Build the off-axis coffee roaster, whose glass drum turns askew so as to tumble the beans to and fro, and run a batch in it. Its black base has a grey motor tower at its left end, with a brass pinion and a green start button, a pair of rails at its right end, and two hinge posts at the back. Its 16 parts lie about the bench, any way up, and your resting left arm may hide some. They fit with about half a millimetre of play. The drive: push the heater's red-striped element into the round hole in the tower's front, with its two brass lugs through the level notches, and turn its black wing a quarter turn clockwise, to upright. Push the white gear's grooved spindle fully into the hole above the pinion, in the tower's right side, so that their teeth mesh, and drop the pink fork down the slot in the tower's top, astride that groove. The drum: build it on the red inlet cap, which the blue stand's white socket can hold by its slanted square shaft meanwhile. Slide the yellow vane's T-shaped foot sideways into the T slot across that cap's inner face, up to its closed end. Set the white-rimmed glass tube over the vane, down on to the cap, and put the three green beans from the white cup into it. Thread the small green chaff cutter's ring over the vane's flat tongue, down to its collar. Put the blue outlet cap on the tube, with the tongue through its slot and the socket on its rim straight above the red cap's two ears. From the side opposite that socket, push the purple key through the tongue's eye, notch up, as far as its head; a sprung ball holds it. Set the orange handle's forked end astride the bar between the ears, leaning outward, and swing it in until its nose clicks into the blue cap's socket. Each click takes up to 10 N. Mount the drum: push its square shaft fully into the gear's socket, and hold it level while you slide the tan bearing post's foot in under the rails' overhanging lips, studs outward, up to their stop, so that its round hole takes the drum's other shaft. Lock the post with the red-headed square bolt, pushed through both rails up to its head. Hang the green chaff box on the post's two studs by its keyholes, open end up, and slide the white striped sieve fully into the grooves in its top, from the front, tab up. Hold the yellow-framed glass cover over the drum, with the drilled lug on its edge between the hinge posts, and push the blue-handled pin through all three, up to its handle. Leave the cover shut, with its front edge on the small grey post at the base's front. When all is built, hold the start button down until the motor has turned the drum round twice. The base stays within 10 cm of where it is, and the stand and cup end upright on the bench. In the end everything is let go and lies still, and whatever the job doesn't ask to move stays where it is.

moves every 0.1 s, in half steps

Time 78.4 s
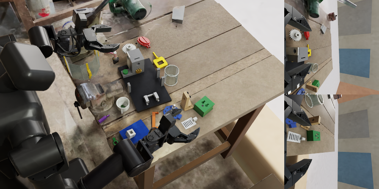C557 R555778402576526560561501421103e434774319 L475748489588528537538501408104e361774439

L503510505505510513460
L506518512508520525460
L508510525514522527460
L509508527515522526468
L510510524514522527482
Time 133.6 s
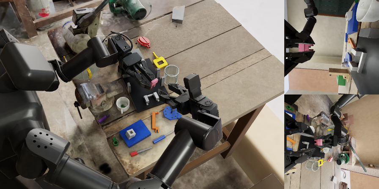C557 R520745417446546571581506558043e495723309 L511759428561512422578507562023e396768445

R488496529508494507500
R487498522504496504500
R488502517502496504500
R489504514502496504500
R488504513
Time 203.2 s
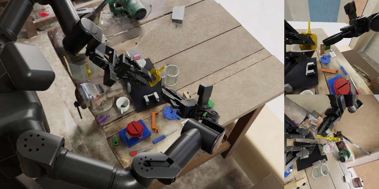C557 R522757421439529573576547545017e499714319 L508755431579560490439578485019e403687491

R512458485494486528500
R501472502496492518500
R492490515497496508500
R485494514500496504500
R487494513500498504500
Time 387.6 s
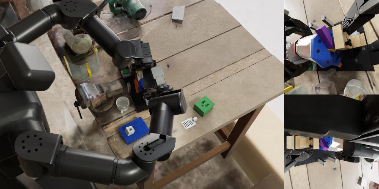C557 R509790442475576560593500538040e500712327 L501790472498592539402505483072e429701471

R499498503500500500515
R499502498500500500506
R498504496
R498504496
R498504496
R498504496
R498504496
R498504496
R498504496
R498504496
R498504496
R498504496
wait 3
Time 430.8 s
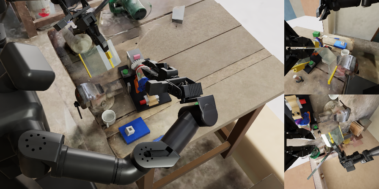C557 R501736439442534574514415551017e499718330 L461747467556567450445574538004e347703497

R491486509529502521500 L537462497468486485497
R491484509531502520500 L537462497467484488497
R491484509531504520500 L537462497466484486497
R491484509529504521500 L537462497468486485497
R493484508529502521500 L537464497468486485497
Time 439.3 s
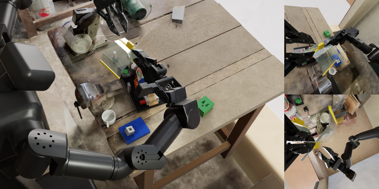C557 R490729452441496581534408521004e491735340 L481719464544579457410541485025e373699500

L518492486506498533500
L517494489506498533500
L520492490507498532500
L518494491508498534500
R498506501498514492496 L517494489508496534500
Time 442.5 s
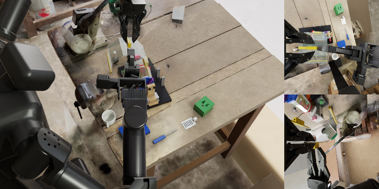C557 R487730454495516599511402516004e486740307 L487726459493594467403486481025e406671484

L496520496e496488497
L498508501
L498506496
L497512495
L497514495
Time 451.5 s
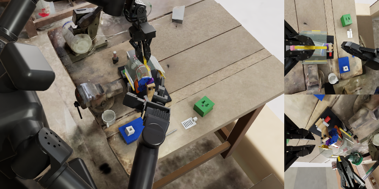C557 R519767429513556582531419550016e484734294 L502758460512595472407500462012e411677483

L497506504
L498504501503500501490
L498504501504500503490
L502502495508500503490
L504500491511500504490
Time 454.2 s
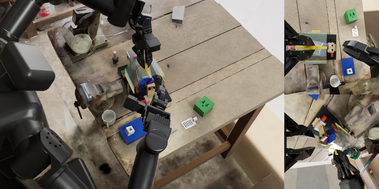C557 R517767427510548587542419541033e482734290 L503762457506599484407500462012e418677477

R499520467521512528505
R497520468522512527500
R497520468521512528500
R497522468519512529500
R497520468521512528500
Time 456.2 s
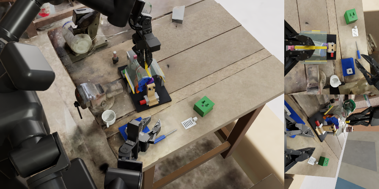C557 R513780400545536581589488456036e465727268 L503762457506599484407500462012e418677477

R492510475492524524500
R490510476489522523500
R492508475488522524500
R495504478485522523500
R496502479483520520500
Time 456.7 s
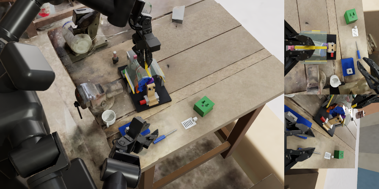C557 R511785392551557565578503437036e467724268 L503762457506599484407500462012e418677477

R497498481482518518500
R499498480480518519500
R502496481480518519500
R504498482480516519500
R504500482479516520500
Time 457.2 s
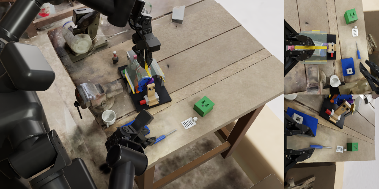C557 R509788384545580540563503423036e471730275 L503762457506599484407500462012e418677477

R504504482479518520500e523536546
R506500495489510510500
R507506501496504504500
R504514496494504505500
R504516498494504505500
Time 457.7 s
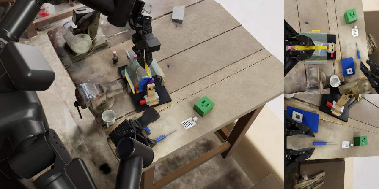C557 R510790382540587529557501418036e475735282 L503762457506599484407500462012e418677477

R504514500496504504500
R504514498496504504500
R504514496496504504500
R504512498496502504500e513492507
R502506499e511488504
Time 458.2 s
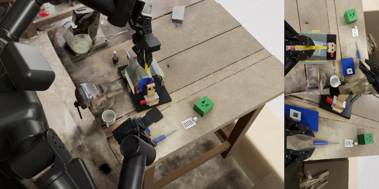C557 R510794382537590525554501416036e476737285 L503762457506599484407500462012e418677477

R504500498
hold
hold
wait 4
R505514502
R511524504
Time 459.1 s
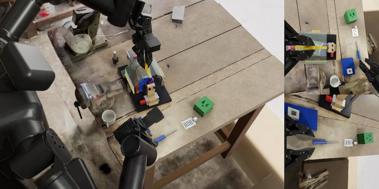C557 R512795382537590524554500416036e477736285 L503762457506599484407500462012e418677477

R507526505498502501500
R504522504
R502514504
R504510503
R504512504e505496502
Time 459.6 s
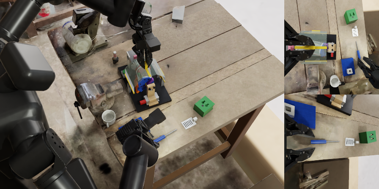C557 R513800383537590523553500416036e477738287 L503762457506599484407500462012e418677477

R503514505e506494504
R505514502
R505512502
R504506503500500500464
R499502503500500500464
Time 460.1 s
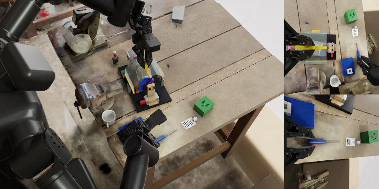C557 R514802384537590523553500415020e477738287 L503762457506599484407500462012e418677477

R498500501499498498474
R498500501499498498486
R498500501500500500486
R498500501500500500486
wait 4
R498482501
R498466501
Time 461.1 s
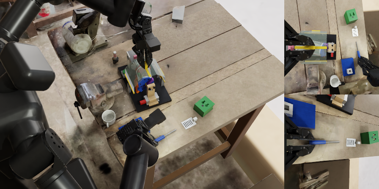C557 R513801384537590523554499416015e477738287 L503762457506599484407500462012e418677477

R511448512501490493490
R519442520498482487490
R524456530497476481490
R528476537497470477490
R522492538495468478490
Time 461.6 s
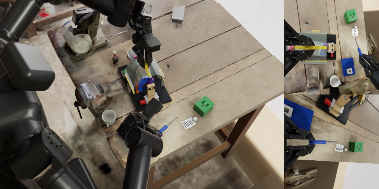C557 R517792389543586528567490427015e481735291 L503762457506599484407500462012e418677477

R523492537495468478490
R522492538495468480490
R523492536495468480490
R523492537495468478490
R520494535495468478490
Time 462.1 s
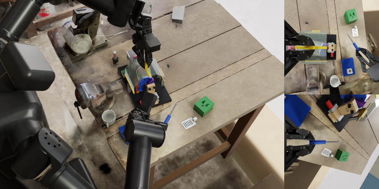C557 R524790399551577539582470452015e485735296 L503762457506599484407500462012e418677477

R516494537494466479490
R516494537494468479490
R518492536495468478490
R518494536495468480490
R519496533494468479490
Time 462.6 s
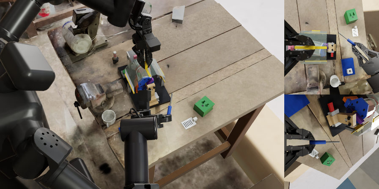C557 R529789408552569550585453477015e488731298 L503762457506599484407500462012e418677477

R522494534495468478490
R519498529494468479490
R523498529492468479490
R523500531492468479490
R526498529494470479490
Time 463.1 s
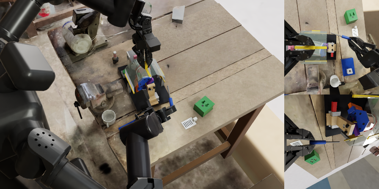C557 R534787419547561564575434507015e491725299 L503762457506599484407500462012e418677477

R523498529494472479490
R522498527495474480490
R515500521495482487490
R508500516498490492490
R501498520500494496490
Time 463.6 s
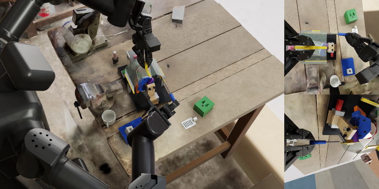C557 R537787424543558569564426521015e492723301 L503762457506599484407500462012e418677477

R500500518
R501498515499496498490
R502498513
R502498513498496496490
R499500516
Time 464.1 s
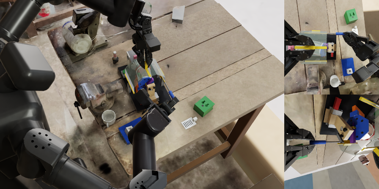C557 R537787428542557571562425524015e493723303 L503762457506599484407500462012e418677477

R500500509e498510505
Re497508499
hold
hold
hold
R501498502
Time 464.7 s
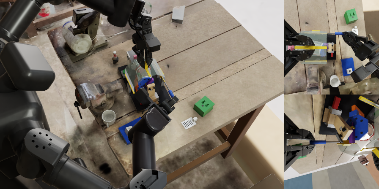C557 R537787430542557571561425525015e493724304 L503762457506599484407500462012e418677477

R500498504501504502490
R499498507
R497498508
R497500504
hold
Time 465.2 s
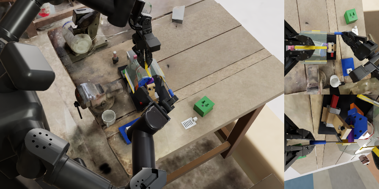C557 R537787430542557570562425524015e493725305 L503762457506599484407500462012e418677477

R498498501
R499496503
R500498504
R502498504
R502498504
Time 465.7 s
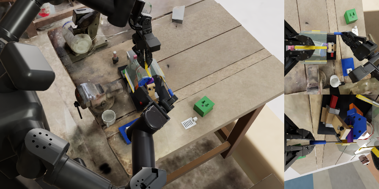C557 R536787431542557570562425524015e493725306 L503762457506599484407500462012e418677477

R500498504
R500498504
hold
hold
R504498500
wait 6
R501498502 L502498499499500503490
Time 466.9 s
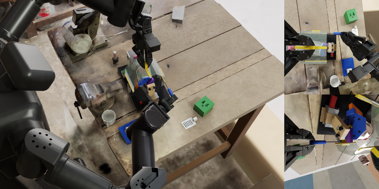C557 R536787432542558570562425524015e493725306 L503762457506599484407499462012e418677477

R500498504
R498498505
R499496507
R498498505
R500498504
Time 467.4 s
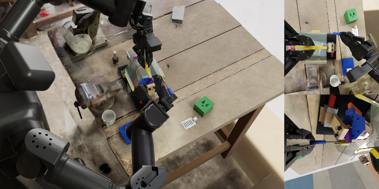C557 R536787433542558570562425524015e494726307 L503762457505599484407499462012e419677477

R499498503
R499496503
R499496503 L499500498
R500496504 L496498497
R500496504 L499498498
R500496504
R498496505
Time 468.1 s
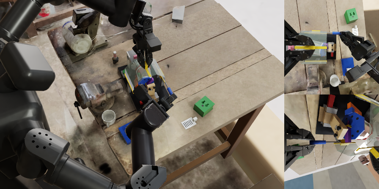C557 R535787433542558570562425524015e494726308 L503762457505599484407498462012e419677477

R498496505 L500498500
R498496505
R499496503
R499496503
R499496503
R499496503
R499496503
R499496503
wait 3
R502498499
R503498496499502498490
R502498499 L502500499
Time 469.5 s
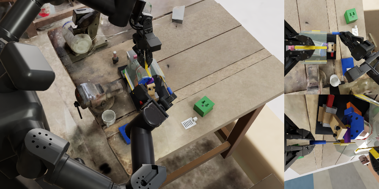C557 R535787433543558569562425524015e494726308 L503761457505599484407498462012e419677477

L503502501
L502502499
R501498502 L499502498
hold
L497500499
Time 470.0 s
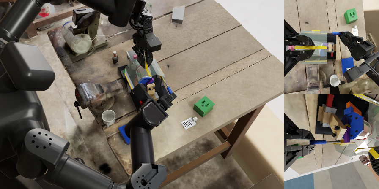C557 R535787434543558569562425524015e494726309 L503761457505599484407499462012e419677477

R501500502 L499500498
L502500499
R500500504
R498500505 L499502498
R498500505 L499502498
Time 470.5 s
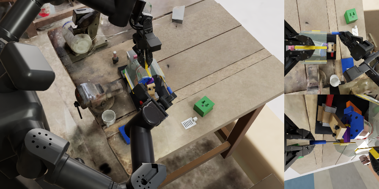C557 R535787434544558569562425524015e494726309 L503761457505599484407499462012e419677477

R497498504
hold
hold
L500500500500500500517
L500500500500500500517
L501502502500500500514
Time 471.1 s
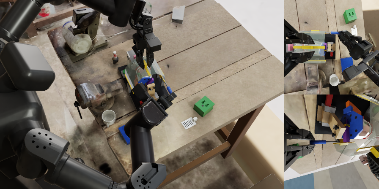C557 R535787434544558569562425524015e494726309 L503761456505598483407498463025e419677477

L500502504501498502505
L499502507
L501504506
L499504507
L499504507
L499504507
L499504507
L499504507
L499504507
L501504506
